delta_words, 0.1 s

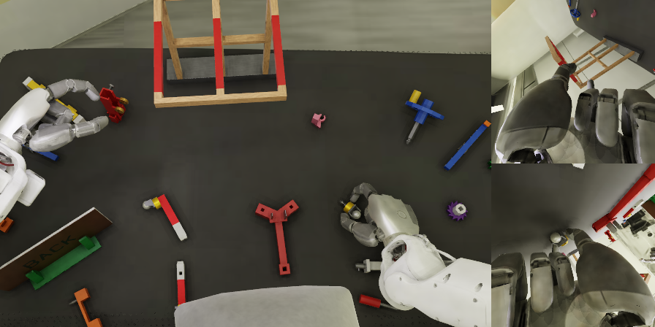R 215 1002 241, -45 84 29, -54 0 -84, 26, tips -48 -74 196, -46 -107 197, -28 -73 99, -8 -77 94, 10 -85 84. L -239 731 336, 83 50 25, -41 24 88, 40, tips -51 69 196, -51 119 194, -28 77 99, -7 79 94, 11 85 83. Camera 1015, 0 95 32, 100 0 0

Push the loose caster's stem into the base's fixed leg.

R right 0 tipaway 0 close 3 L right 0 tipaway 0 close 1
